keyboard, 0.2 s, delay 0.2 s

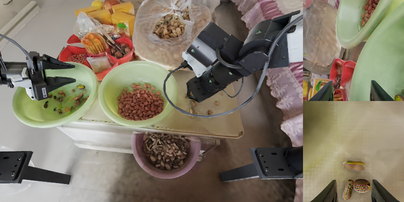R 143 391 279, -18 94 30, 84 -1 54, 37. L -236 328 299, 89 34 31, -16 87 -47, 40. Camera 437, 1 85 53, 100 -1 0

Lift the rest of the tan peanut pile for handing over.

R> a1 f9 w1 x1 L> a5 r18 w1 i6 e2 l3
